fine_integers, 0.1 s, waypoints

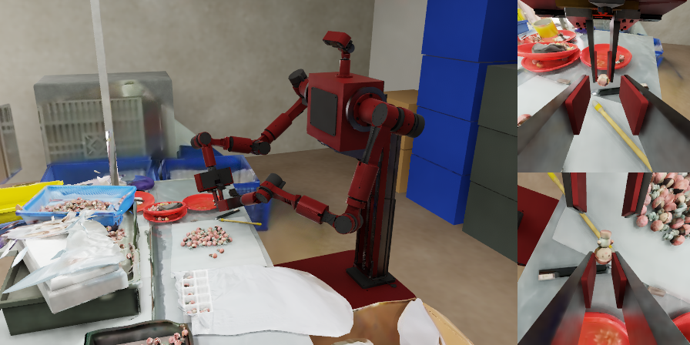R 529 -63 71, -10 40 -91, 95 32 4, 16. L 513 -12 91, 23 -87 -43, -97 -25 0, 30. Camera 989 1676 868, -32 -88 -34, -94 34 0
52903,-6285,7124,-16158,-22756,-3948,1638,51255,-1222,9140,17548,-13525,11067,3008

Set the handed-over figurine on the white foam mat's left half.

52893,-6340,7141,-16163,-22743,-3942,124,51262,-1269,9204,17527,-13527,11099,2953
